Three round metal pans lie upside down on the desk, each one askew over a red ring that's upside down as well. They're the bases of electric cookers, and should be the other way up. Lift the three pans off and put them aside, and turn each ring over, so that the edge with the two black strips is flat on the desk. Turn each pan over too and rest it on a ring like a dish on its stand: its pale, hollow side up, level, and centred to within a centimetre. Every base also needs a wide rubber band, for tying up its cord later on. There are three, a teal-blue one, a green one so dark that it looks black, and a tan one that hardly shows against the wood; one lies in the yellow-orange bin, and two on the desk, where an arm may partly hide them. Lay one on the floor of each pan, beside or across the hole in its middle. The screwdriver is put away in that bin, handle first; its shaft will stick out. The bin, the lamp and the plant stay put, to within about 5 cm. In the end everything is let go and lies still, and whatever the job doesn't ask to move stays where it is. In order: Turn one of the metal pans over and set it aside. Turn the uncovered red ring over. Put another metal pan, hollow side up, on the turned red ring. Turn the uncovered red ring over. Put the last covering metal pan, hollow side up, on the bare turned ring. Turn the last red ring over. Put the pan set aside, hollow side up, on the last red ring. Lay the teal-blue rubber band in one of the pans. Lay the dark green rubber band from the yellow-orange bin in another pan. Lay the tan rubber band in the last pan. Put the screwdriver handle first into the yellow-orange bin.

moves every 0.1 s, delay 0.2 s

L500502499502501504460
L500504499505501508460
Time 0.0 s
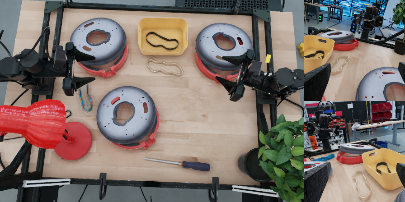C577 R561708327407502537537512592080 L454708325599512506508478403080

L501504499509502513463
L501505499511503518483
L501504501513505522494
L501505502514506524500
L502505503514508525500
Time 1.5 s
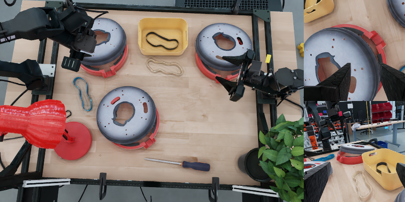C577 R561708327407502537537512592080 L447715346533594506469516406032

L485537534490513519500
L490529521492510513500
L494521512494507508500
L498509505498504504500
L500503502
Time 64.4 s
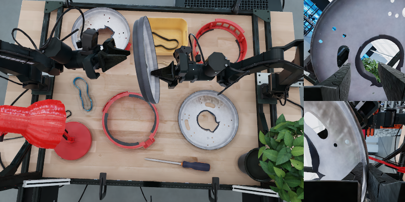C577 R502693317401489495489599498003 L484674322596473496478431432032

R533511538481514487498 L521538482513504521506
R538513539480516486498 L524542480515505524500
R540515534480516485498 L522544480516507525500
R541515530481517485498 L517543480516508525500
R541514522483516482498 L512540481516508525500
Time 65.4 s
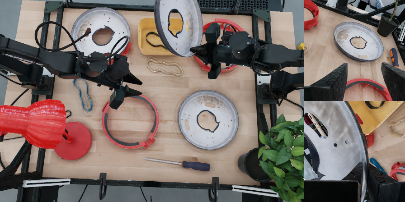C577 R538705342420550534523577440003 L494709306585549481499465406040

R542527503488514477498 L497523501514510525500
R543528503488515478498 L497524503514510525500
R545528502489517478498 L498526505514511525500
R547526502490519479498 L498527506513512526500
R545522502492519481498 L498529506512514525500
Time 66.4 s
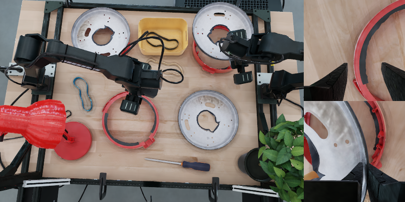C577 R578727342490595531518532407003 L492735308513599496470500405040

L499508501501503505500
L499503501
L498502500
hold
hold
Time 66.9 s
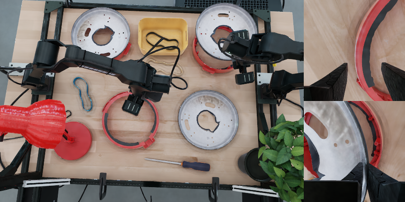C577 R580727342493595530517531406003 L491740309500600499462499408040

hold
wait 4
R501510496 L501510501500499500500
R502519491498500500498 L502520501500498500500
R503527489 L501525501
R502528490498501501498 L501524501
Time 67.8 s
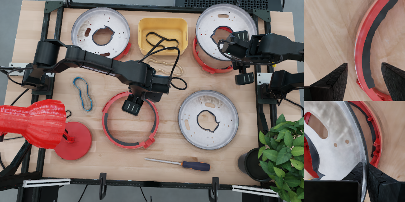C577 R580729341493595530517531406003 L491743309500600499462499407040

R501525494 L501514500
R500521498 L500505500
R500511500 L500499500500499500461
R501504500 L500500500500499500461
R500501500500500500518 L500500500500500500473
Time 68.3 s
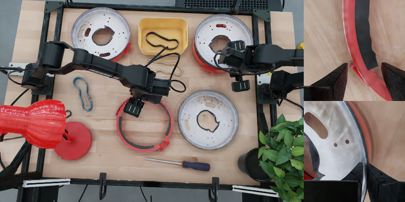C577 R581741338492596528516529406003 L491750309500600499463499407034

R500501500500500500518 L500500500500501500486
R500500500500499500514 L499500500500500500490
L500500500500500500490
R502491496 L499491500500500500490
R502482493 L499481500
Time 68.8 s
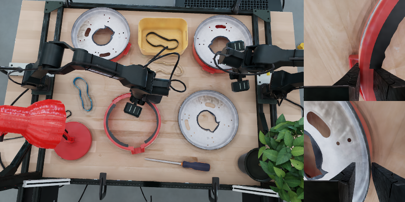C577 R581741339492595529516530406019 L491750309500600498464499407011

R496470490500498502500 L501467502500502497490
R493465489500496504500 L502459505500503494490
R474465488502489510511 L502454511500507486490
R460469487504484515511 L501454516500510480490
R451471484505480519507 L490453518503511475490
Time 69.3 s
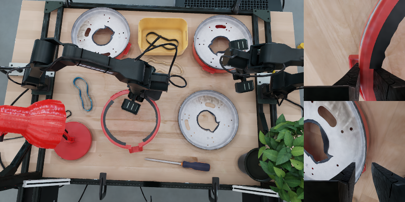C577 R579729335487595529519531407021 L491737310505600498461500408011

R450472484505478521500 L481451519506511473490
R451474483506478522500 L480454515508509472490
R454475482507479522500 L484459512508507471490
R458478481508480522500 L494461509507504471490
R460479482510480522500 L504459507506504470490
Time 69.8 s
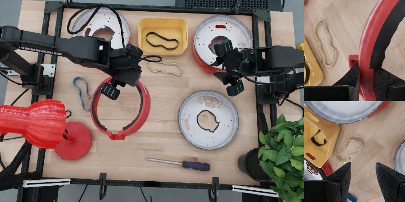C577 R555716327448581526537549421030 L485714319547588500451526417011

R463481483511481522500 L512454505506503470490
R466482485512482522500 L514451505507503470490
R469484486514484521500 L514445504507503470490
R471486486516485521500 L512442505507503471490
R472486484518485521500 L508438504508502471490
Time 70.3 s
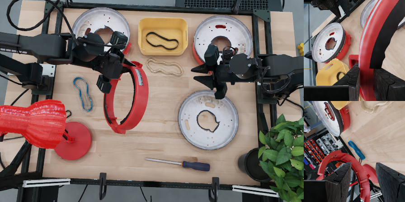C577 R536707320415551515535575445030 L489693321584554502466555424011

R472486483519486520500 L504436504508502471490
R470487478518487518500 L499441504508501473490
R469489476517488516500 L496446504508500476490
R474493481513491511500 L495459501506500482490
R480495486509494507500 L495468501504500487490
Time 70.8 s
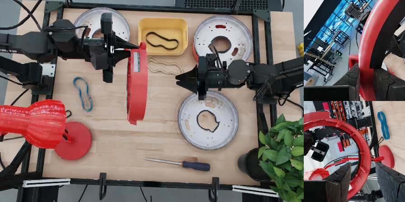C577 R521700311401517503516596478030 L493664324600508503496574433011

R490498493504497502500 L497483500502500493490
R497499498 L498493500
L499498500
hold
hold
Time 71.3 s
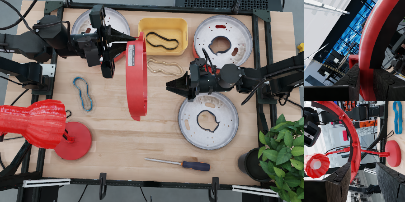C577 R514699307400509496510599489030 L492654324600493503507577437011

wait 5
L500502503497500499490
L500504506493500499490
R491501500503500501500 L500506508492499499490
R482501502505500502500 L500507508492499499490
R473501503508501502500 L500505505495500499490
R468502503508501501500 L500502501
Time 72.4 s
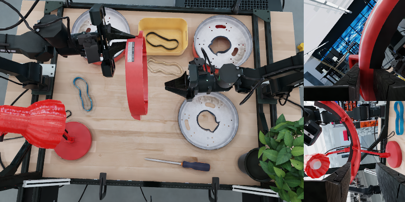C577 R512698307400508496508599492030 L492655326600492504509571431011

R469502502506501500500
R474502501
R479502500
R481502500
R489502500500500500470
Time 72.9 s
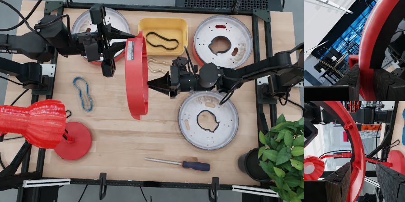C577 R498699308400507498507600501030 L492656327599491504509569428011

R496500500500500500470
R500501500500500500482
R500502500500500500494
R500503500500500499494
R500503500500500499494
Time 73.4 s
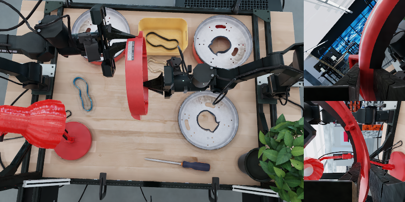C577 R494699308400506498506600501008 L492656327600491504509569428011

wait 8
L500499501500500500540
L501500501500500500540
L500499500500500500539
R500497501 L500502499500500500519
R500497500 L491503499500500500505
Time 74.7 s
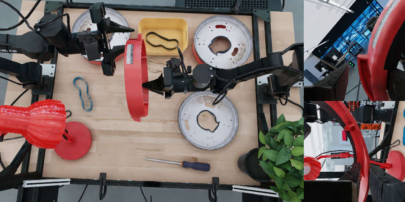C577 R494701308400508497508600502008 L492655327599490505510569428044

R500497499 L482504499
R500498499 L468504497
R500498499 L459506497
R505504496499500496494 L460512496500500503500
R510512492499500492494 L465516496500500505500
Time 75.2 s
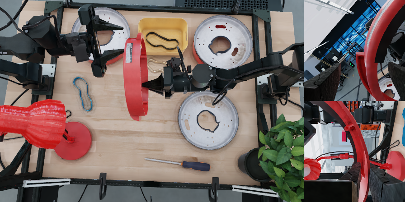C577 R494701308400508498508600501008 L482656326599490504510569428056

R517525488500499484494 L475532495499502512500
R523534485501498477494 L484545494499503518500
R525536483504497473494 L487553492499504522500
R525536482506496471494 L486553492499504522500
R519529482508494472494 L488540493500503517500
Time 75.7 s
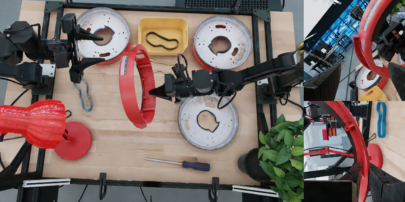C577 R502710303405532496532595502008 L468670324600508501495569428056

R514524483509492472494 L491527494500502512500
R506520486509491472494 L495511497500501505500
R502519488508491472494 L498504500
R501519493506493471494
R501520497505494470494
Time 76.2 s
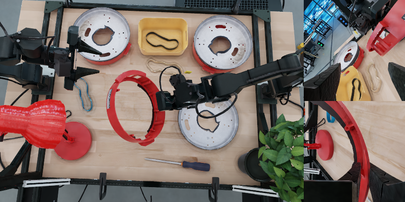C577 R509723295433574493572567519008 L463684321595530497478566428056

R504521502505498470494
R506523505504500470494
R511522508503503473494
R513521509503504475494
R511522508503504482494
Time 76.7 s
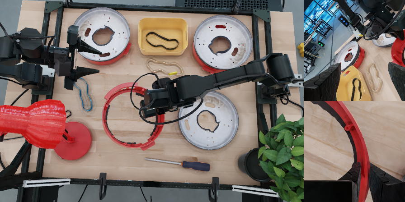C577 R511733295478597497594522527007 L463684321595530498478566428056

R507523507502503488494
R503523504501502495494
R500522502
R500518500
R500515499
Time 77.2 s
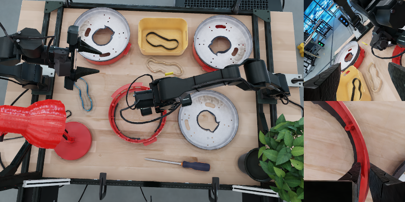C577 R514744298501600500598499522007 L463684321595530498478566428056

R501508500
R501504500
R501501500
R501501500
R501501500
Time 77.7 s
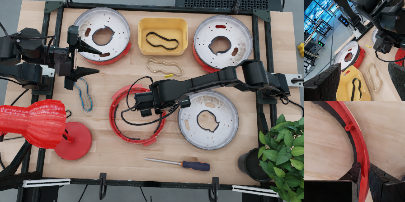C577 R514749298500600500598500522007 L463684321595530498478566428056

R502502500
R501501500
R501501499
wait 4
R500500500500500500516
R501501500500500499516
R500501500500500499513
hold
R499489501
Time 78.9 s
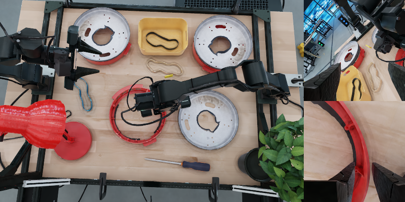C577 R514749298501600500598499522021 L463684321595530498478566428056

R500479500
R501470502499497500508
R502466505500495500508
R504474513500488499505
R505483519500481498500
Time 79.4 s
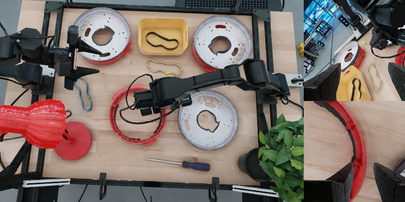C577 R514741298501600500597499524027 L463684321595530498478566428056

R509488523498474498500
R513486523496471499500
R518486519494470501500
R521487515494469502500
R524490510493469503500
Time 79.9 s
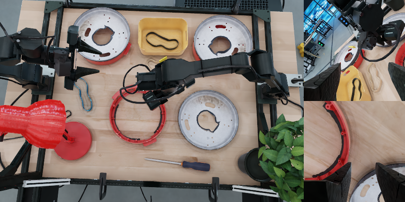C577 R519732308503600496581500558029 L463684321595530498478566428056

R525492506493469504500
R527497504493470504500
R527501503493470505500
R526507503493470505500
R525512503493469505500
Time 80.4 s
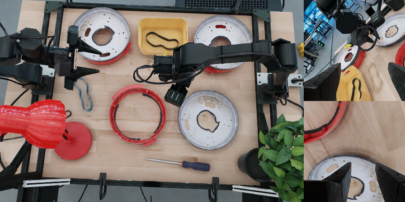C577 R531728311501599484540514591029 L463684321595530498478566428056

R524518504494469503500
R523522505495469503500
R519525508496471501500
R517527509496473500500
R510521507497480499500
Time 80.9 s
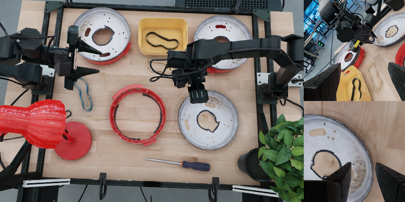C577 R543735313505597475488526596029 L463684321595530498478566428056

R505515505498487499500
R501507502499494500500
R500503501
hold
hold
